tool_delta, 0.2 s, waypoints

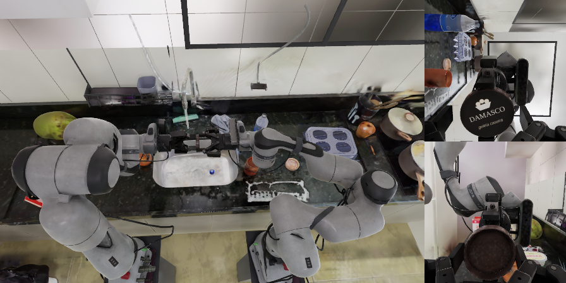R -53 881 544, -100 0 -4, -4 1 100, 71. L -56 881 546, 100 0 5, 0 -100 0, 88. Camera 1158, 1 85 53, 100 -1 0

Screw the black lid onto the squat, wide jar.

R500500500500500500460 L498500499500500499496
